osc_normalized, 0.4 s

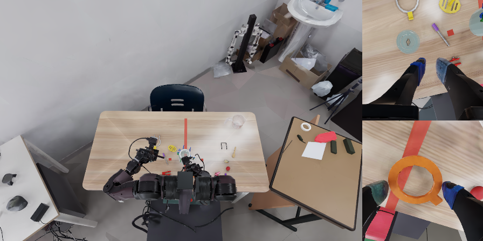R 181 -23 39, 16 6 -99, 41 -91 1, 72. L 261 194 185, 41 -12 -91, -27 -96 1, 14. Camera -195 22 1337, 51 1 -86, 2 -100 0

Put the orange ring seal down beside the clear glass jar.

[0.000, 0.003, -0.079, 0.000, 0.000, 0.000, 0.31, 0.000, 0.000, 0.000, 0.000, 0.000, 0.000, 0.70]
